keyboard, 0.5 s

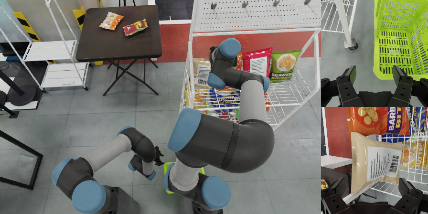R 255 755 735, -2 85 53, 3 53 -85, 85. L -12 1640 488, 64 77 -2, 10 -11 -99, 61. Camera 1907, -2 85 53, 100 2 0

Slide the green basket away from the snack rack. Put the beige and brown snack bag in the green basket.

R> f1 L> d4 f6
